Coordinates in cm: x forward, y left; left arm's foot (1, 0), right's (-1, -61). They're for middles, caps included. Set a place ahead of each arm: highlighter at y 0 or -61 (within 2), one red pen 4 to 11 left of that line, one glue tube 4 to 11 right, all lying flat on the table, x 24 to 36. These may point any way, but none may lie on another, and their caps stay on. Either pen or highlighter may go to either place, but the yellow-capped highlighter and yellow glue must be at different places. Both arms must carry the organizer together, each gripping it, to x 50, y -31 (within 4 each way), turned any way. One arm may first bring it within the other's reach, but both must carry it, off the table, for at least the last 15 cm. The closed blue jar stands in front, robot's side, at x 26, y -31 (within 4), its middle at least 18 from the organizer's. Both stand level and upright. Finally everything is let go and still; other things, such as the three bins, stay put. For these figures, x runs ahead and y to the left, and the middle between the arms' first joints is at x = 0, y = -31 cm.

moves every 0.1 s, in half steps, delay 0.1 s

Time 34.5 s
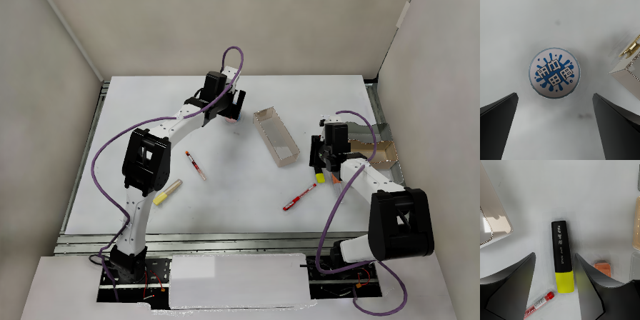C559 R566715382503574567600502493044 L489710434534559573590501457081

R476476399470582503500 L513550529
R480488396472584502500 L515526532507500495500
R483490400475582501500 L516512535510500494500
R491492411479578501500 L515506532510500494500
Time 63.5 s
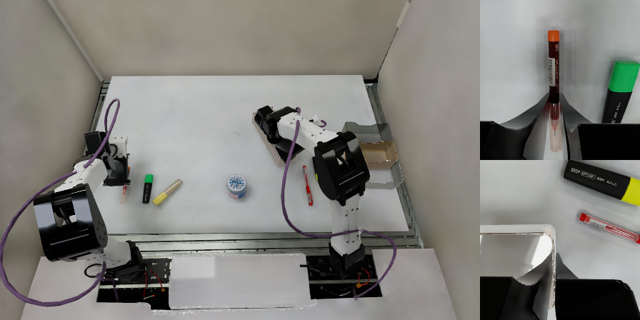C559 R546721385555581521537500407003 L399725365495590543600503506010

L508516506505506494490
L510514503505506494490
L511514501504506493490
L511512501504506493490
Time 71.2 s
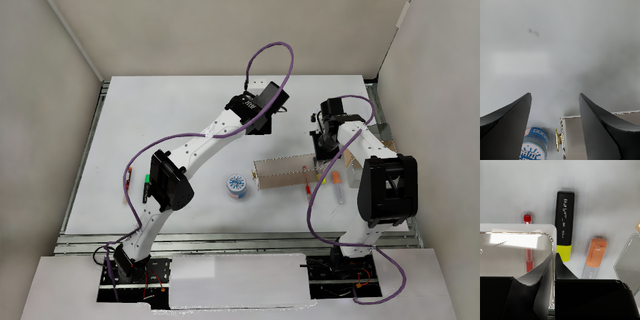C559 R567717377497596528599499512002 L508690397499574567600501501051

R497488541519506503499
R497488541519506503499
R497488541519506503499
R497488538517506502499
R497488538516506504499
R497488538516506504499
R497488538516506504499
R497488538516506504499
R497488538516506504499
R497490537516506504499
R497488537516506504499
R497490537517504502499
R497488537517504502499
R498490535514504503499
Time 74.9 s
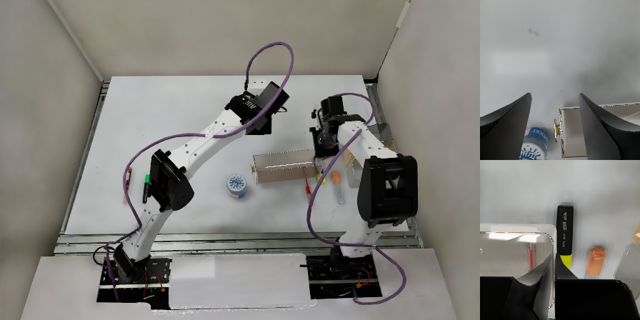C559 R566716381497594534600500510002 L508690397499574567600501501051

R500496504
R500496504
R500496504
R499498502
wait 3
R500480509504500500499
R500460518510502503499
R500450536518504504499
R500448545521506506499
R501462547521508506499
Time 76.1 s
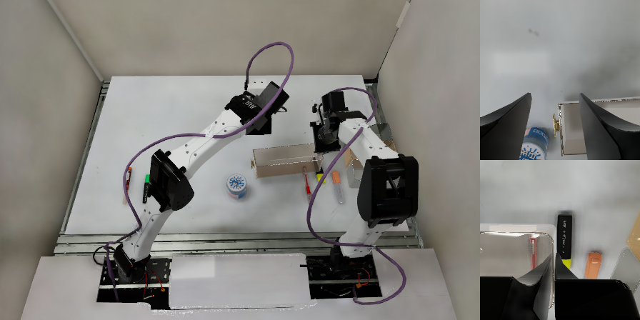C559 R566712386496592539600500509002 L508690397499574567600501501051

R499468555525508508499
R500476558526508506499
R500484558524506505499
R500488554520506505499
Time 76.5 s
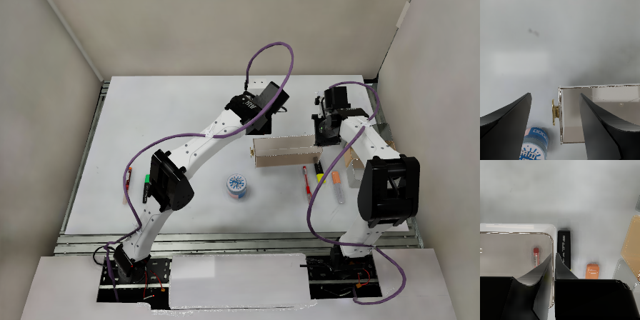C559 R566708392496588547600502506002 L508690397499574567600501501051

R500492549518504504499
R502496541513504504499
R501496534512504504499
R501496525510502503499
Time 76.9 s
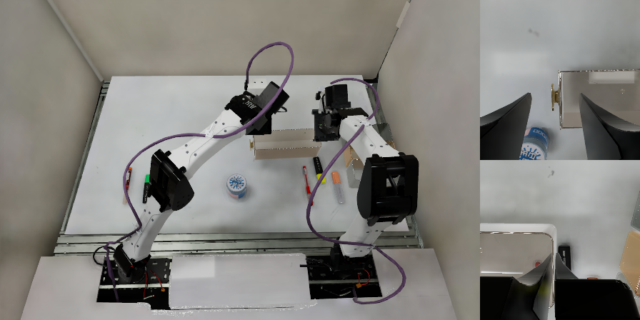C559 R566708397496585553600503504002 L508690397498574567600501502051

R501496521508502502499
R501498516505502503499
R501498512
R501500512
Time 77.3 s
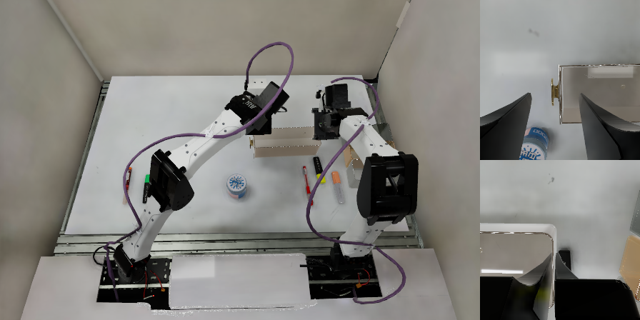C559 R566707398496584555600503504002 L508690397498574567600501502051

R501500512
R501500512
R501500512
R501498512
R502498510
R501496507
R501496507
R500496504
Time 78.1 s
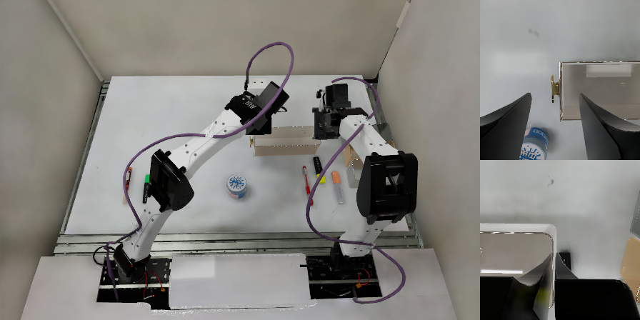C559 R566707399495583555600504503002 L508690397498574567600501502051

R500498504
R500498504
R500498504
R500498504
R500498504
R500498504
R500498504
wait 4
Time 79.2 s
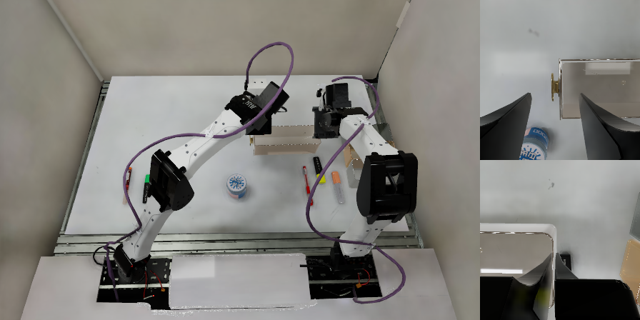C559 R566707400495583556600504503002 L508690397498574567600501502051

hold
L500512509
L498522517502502501500
L500548518
L500566518504504502500
L500558518505504498500
L503532521510504494500
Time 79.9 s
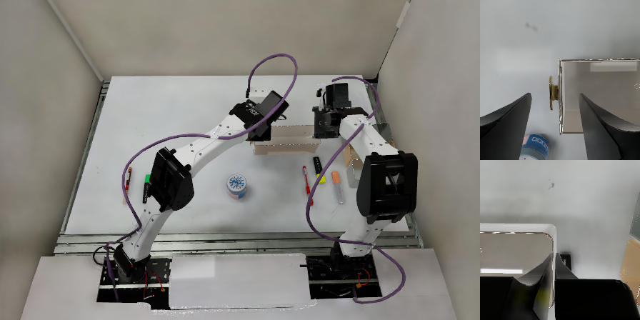C559 R566707400495583556600504503002 L508703397496576565600505501051

L507494526512502488500
L505480521512502488500
L502472514509502491500
L497468510507502495500
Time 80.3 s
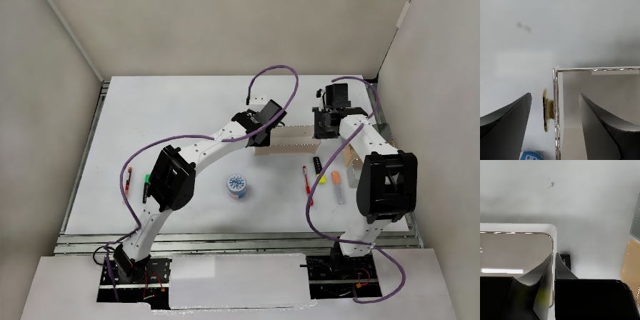C559 R566708400495583556600504503002 L509710399497575566600503500051

L496466507504502496500
L495466506
L495466506
L496466504
L496466504
L494466504
L494466504
L494466504
L494468504
L494468504
L494468504
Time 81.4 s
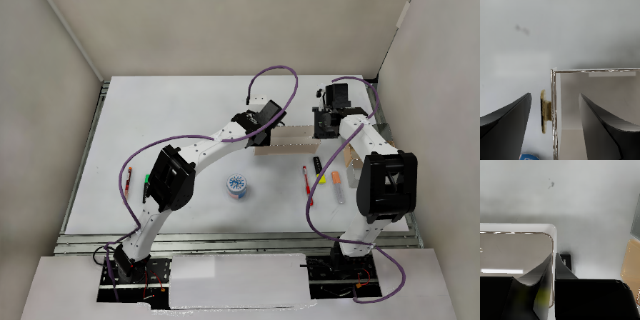C559 R566708400495583556600504503002 L509709399498574567600503500051

L496472504
L494476504
L496476504
L496476504
L496476504
L496476504
L496474504
L496476504
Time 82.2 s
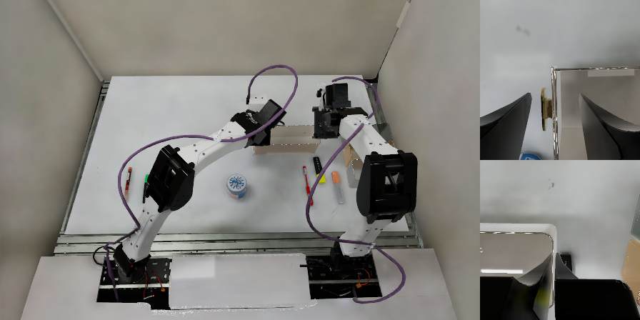C559 R566707400495583556600504502002 L509709399498574568600503500051

L496480503
L499486502
L500490500
L500492500
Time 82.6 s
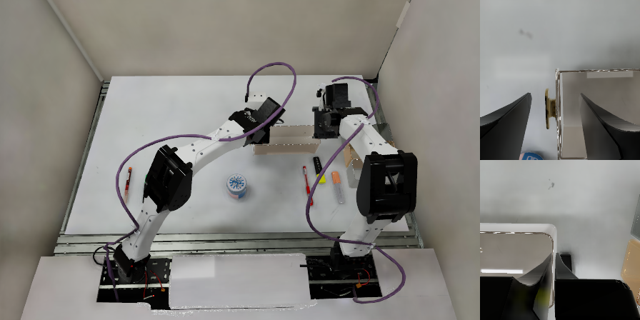C559 R566707400495583556600504503002 L508707400499573568600502500051

L500492500
L500492500
L500492500
L500492500
L500494500
L500494500
L501496498
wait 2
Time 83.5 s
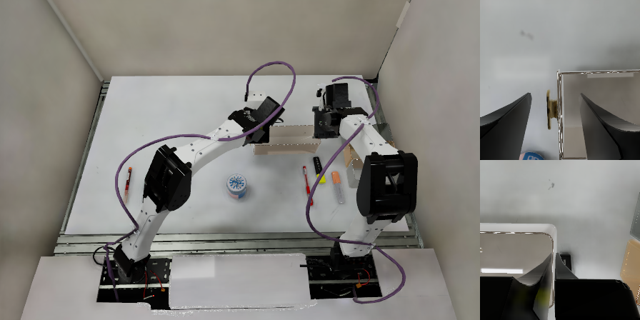C559 R566707400495583556600504503002 L508706400499573569600502500051

hold
hold
L501500498498502499460
L501500498500500500460
L501500498500500500460
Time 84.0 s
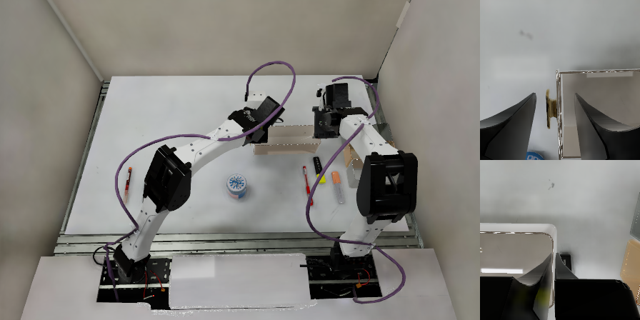C559 R566707400495583556600504503002 L508706400499573568600501500028

L500500500500500500483
L500500500500500500484
L500500500500500500484
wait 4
R480502508 L479502510
R460502518 L459502520
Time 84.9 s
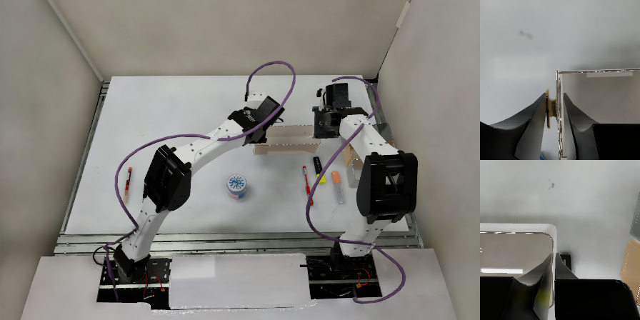C559 R566707400495583556600504503002 L508706400500573568600501500017

R429502534 L429504534
R406506549 L403506548
R396516556 L392514556
R398524552 L395522555496504503490
